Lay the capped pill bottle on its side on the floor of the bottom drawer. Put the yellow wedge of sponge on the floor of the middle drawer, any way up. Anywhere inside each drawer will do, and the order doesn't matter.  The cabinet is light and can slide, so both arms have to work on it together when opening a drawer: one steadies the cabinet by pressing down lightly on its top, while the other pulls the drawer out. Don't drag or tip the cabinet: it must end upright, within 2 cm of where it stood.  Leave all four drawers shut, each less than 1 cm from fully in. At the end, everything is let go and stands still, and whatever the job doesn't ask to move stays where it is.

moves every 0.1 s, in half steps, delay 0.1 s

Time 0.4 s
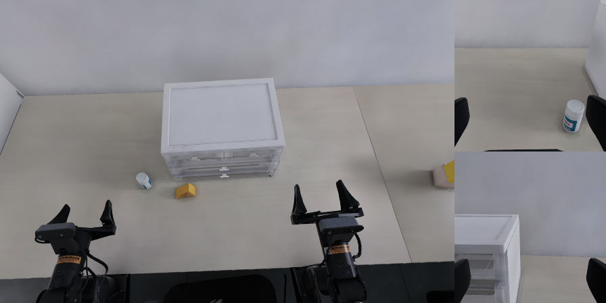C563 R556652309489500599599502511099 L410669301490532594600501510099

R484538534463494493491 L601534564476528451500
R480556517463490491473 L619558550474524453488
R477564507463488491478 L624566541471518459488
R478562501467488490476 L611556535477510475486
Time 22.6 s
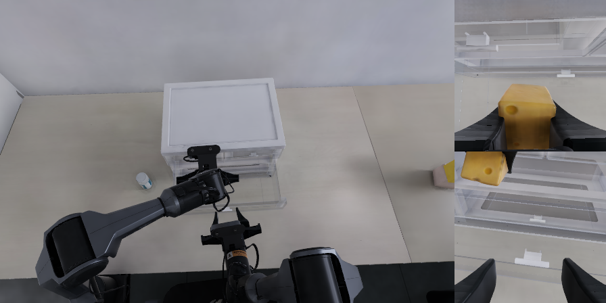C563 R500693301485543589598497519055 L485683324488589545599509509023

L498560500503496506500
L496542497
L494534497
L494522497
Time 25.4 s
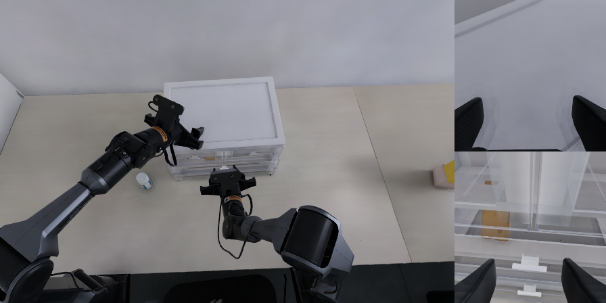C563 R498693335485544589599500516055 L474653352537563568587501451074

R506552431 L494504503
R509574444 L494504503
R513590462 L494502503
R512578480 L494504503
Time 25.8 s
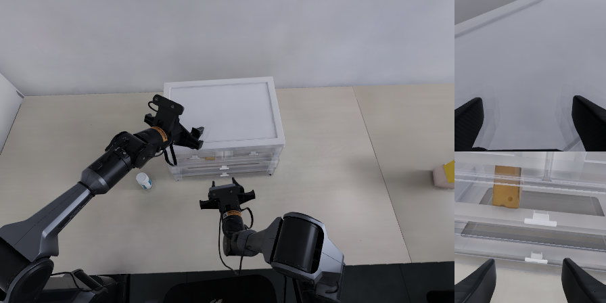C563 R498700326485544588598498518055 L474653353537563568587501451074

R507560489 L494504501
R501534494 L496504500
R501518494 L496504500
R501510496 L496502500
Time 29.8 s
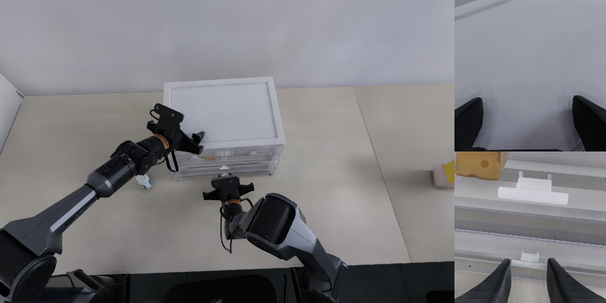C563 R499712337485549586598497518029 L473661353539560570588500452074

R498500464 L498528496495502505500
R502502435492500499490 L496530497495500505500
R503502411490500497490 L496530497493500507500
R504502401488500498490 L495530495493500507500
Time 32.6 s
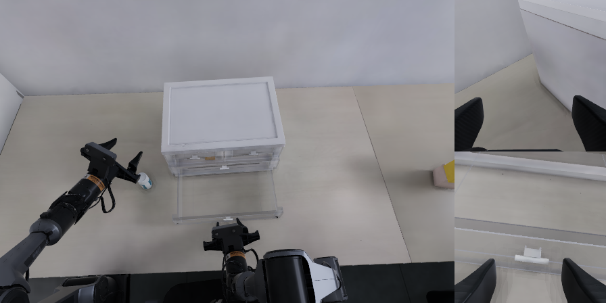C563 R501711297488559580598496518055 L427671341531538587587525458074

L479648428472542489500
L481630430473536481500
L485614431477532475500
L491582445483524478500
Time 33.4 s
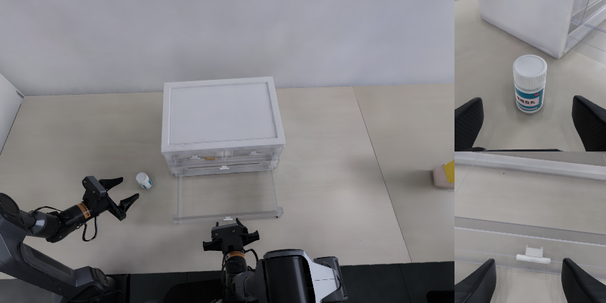C563 R501711297487559579598497518055 L421703324560546565574499432074

hold
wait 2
L514514512
L527526523
L536534532
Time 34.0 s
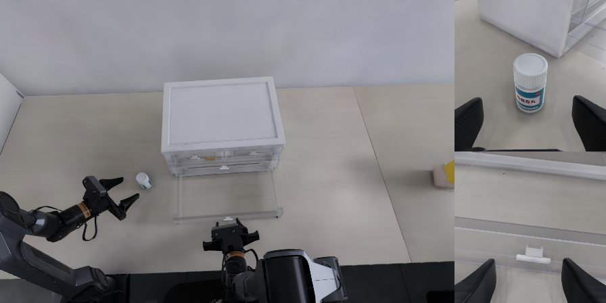C563 R501711297487559579598497518055 L422705325561546564573499431074

L535534536
L533532538
L531530538
L528526535
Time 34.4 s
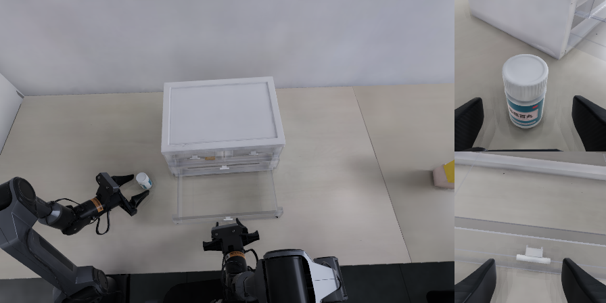C563 R501711297487559579598497518055 L428710330562546564572499431074

L524524531
L517516520500498500460
L510508513500500500460
L505504507500500500465
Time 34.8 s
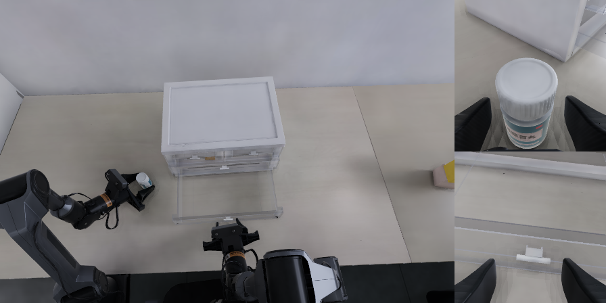C563 R501711297487559579598497518055 L431714334561547564573499431051

L503502506500500500485
L504502503500500500491
L504504503500500500491
L506480503500502504491
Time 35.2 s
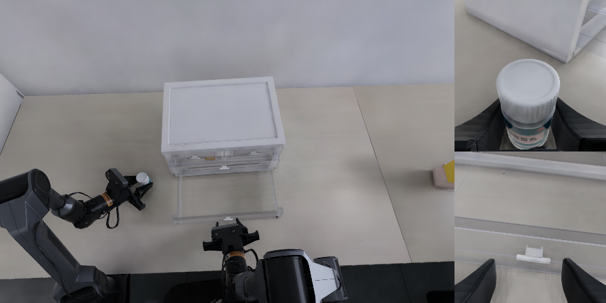C563 R501711297487559579598497518055 L431714334561546564573499431036

L509458505501502508490
L522438497510508535490
L534434486517514556490
L541452471519520574490
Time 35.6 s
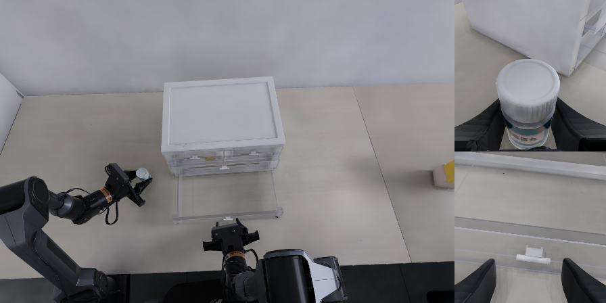C563 R501711297487559579598497518055 L433706336558549565570511429036

L538472465522522582490
L535482459521528584490
L537484455521532584490
L542480450516540581490
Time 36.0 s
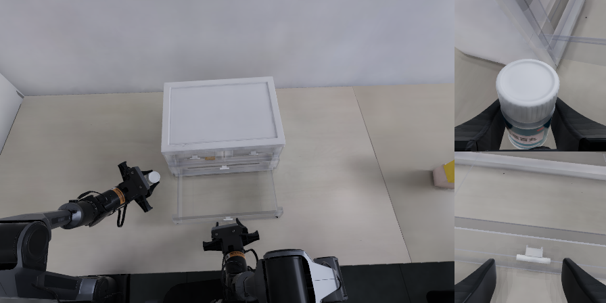C563 R501711297487559579598497518055 L441699331544563565544548424036

L548476448510544577490
L548476448500546568490
L546472452493546559490
L541476459484542546490
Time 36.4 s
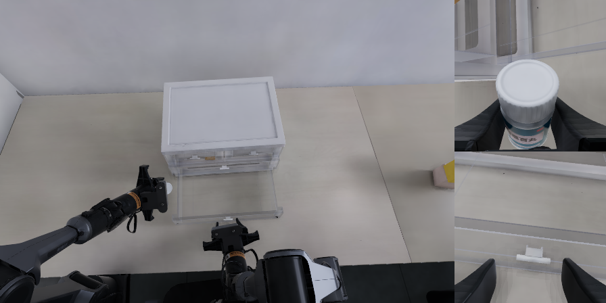C563 R501711297487559579598497518055 L450696323531575559499562422036

L526482469483530528490
L530486466477534523490
L540486467474540519490
L549484470474550521490
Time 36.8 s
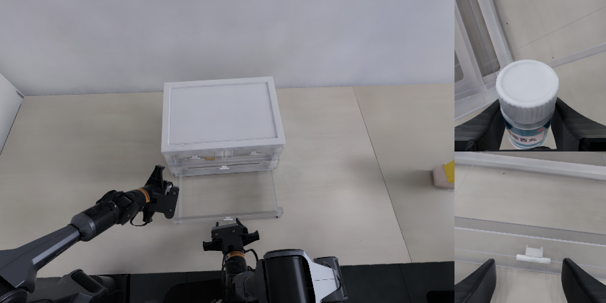C563 R501711297487560579598497518055 L455693319527585546472553420036

L543492476478542517490
L534500480482534514490
L520504483487520510490
L510504487491510505490
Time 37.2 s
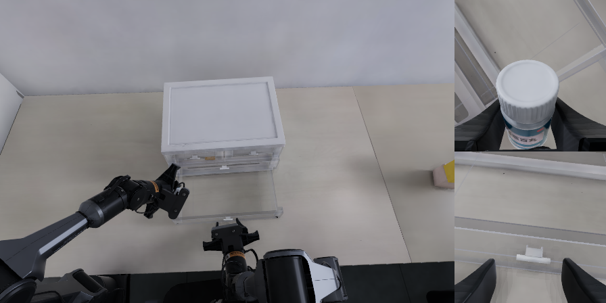C563 R501711297487560579598497518055 L461691317527591533450542424036

L506502487494504503490
L505500489
L505500491
L503500492
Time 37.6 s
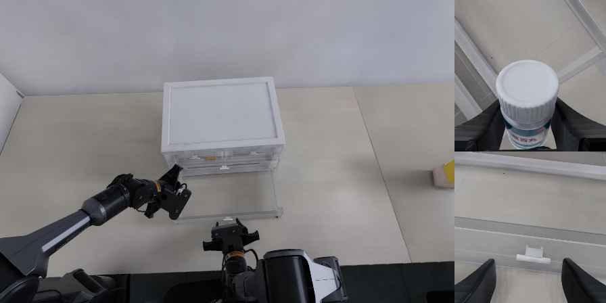C563 R501711297487560579598497518055 L462691317527591531448540425036

L503500492
L503500492
L503500492
L503500492
L501500494
L501500496
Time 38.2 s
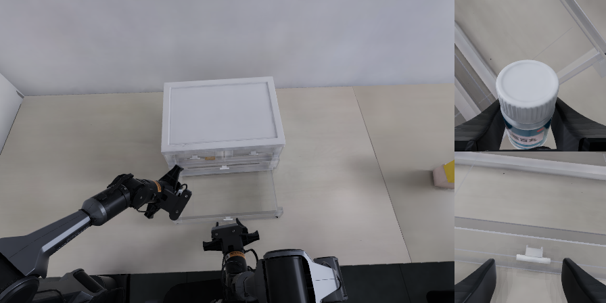C563 R501711297487560579598497518055 L462691316526592530447539425036

hold
hold
hold
L512502501497512504490
L522504501495524511490
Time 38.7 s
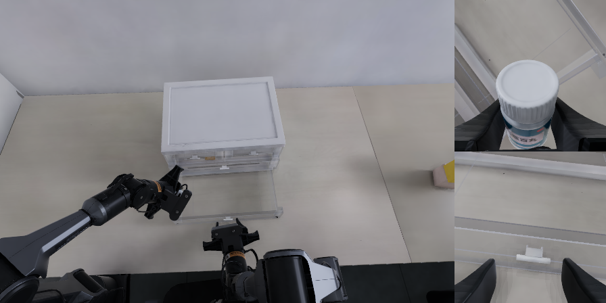C563 R501711297487560579598497518055 L462691316526592529447539425036

L542516511497546525490
L555528517498562536490
L560548529506568548490
L559562535513566553490
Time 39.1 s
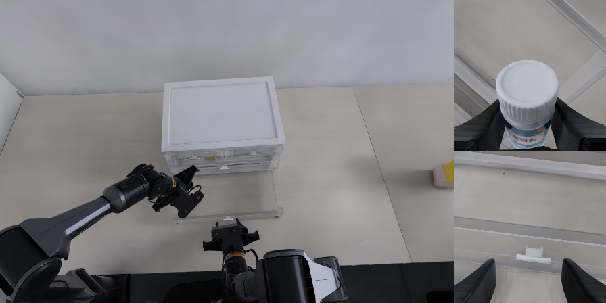C563 R501711297487560579598497518055 L470694318520596521426529439036

L548568532516554544490
L538568528516542534490
L523560519513526523490
L516550514510518513490
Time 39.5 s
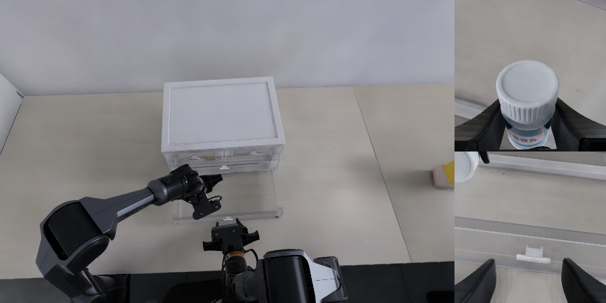C563 R501711297487560579598497518055 L479706322503597524407512465036

L511536511507510505490
L507526509504506501490
L505516507
L505508505
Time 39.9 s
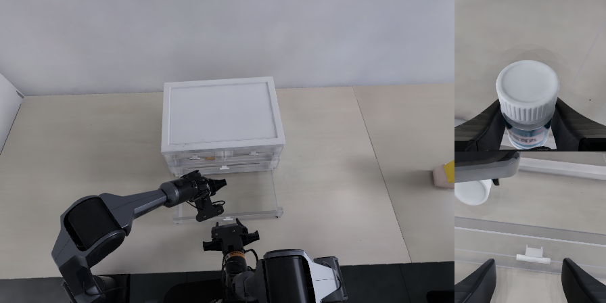C563 R501711297487560579598497518055 L480712323500597526405508470036

L502504504504502498517
L502502504504502498517
L502504502502502500512
L498506498
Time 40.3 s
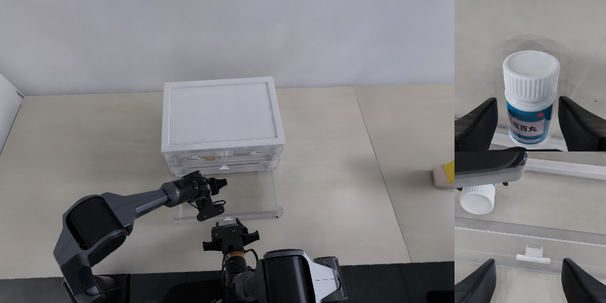C563 R501711297487560579598497518055 L481713324501596527405510470051

L494482499
L492458499
R500500516 L467420494497494494500
R500500534 L442390491495486489500
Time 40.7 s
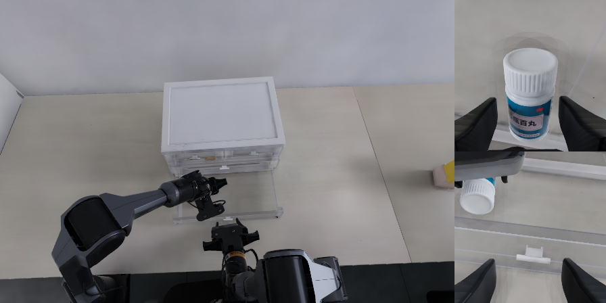C563 R501711297487560579598497518055 L480710324501596527405509470051

R498498563504500501500 L406392475491472477500
R493496588510498503500 L376414459486464469500
R492494602514498502500 L417448452497464458500
R491496608514498502500 L472468453510464448500
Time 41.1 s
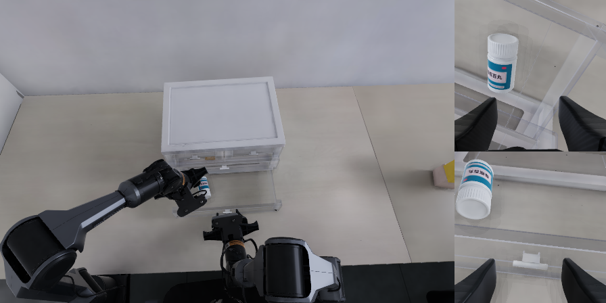C563 R501711306487558580598497517055 L467692321511596525413521456051

R489496610516498502500 L501484478512458450500
R489494610516498502500 L498490502507450457500
R492494600514498500500 L496492513502458468500
R493494588514498500500 L491496511499466476500
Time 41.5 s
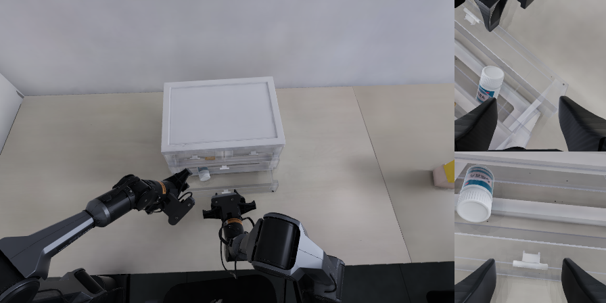C563 R499712323487553583598498517055 L465690317527591533432542440051

R493496571510498501500 L493498507500480486500
R493498559508498499500 L494498503501488492500
R496498551 L494498501501494496500
R495500545 L494498501
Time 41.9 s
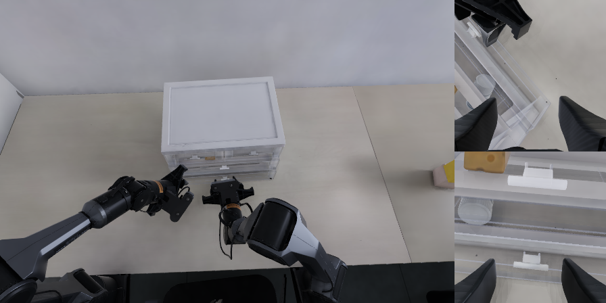C563 R498711334486550586599498517055 L465689318530589535442546433051

R498502531 L494500501
R498502520 L494500501
R499496494 L494500501
R503490475 L492500501
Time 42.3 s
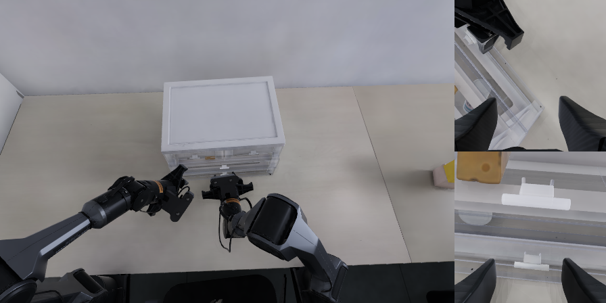C563 R498711337486550586599499517055 L465689318530589535442546433051

R504482449 L494500501
R507474429 L494500501
R510476436 L496500500
R512480452 L496500500
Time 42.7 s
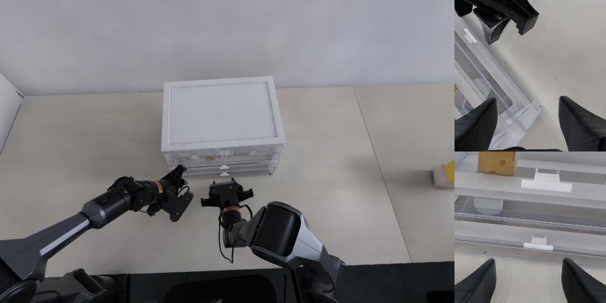C563 R497709329485550585598498518055 L465689318530589535443546432051

R511488474 L496500499
R511492491 L496500499
R510494499 L496500499
R508496501 L496498500
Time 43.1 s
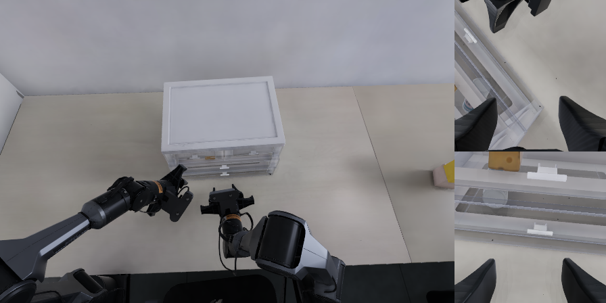C563 R498707324485550585598498518055 L465689318530589535443546432051

R508496501 L496498500
R508496503
R508496503
R508496503
R508496501
R508496501
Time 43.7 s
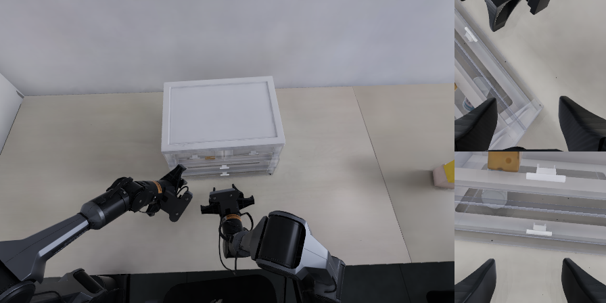C563 R498707324485550586598498518055 L464689318530588536443547432051

R508496501
R508496503
R508496503
R506498501
R506498501
R506498501
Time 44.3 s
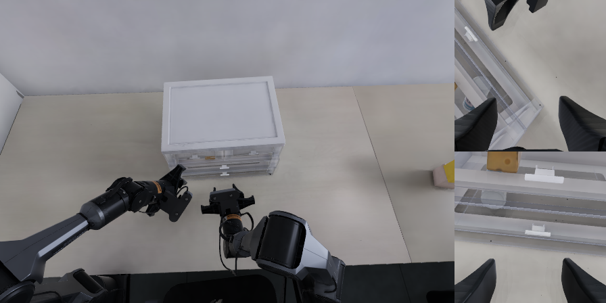C563 R498707324486549586598498518055 L464689318530588536443547432051

R506498501
R504498501
R504498501
R504498501
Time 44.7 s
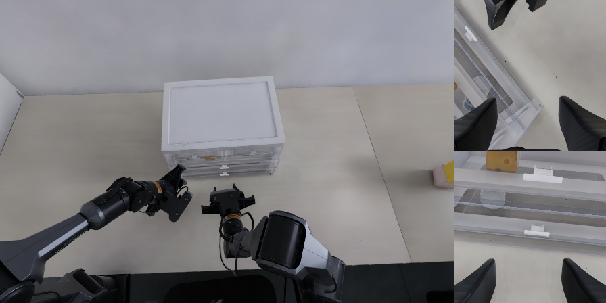C563 R498707324486549586598498518055 L464689318530588536443547432051

hold
hold
hold
hold
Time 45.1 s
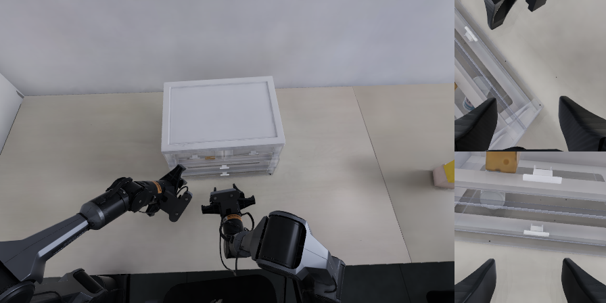C563 R499707324486549586598498518055 L464689318530588536443547432051

hold
hold
hold
hold
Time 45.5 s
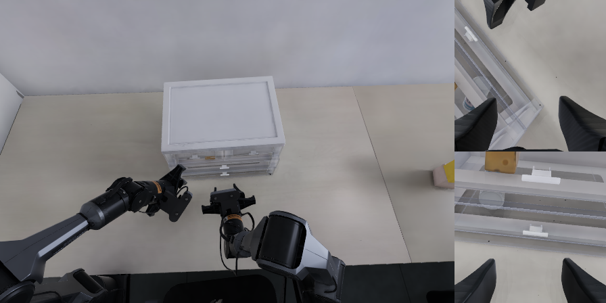C563 R499707324486549586598497518055 L464689318530588536443547432051

done
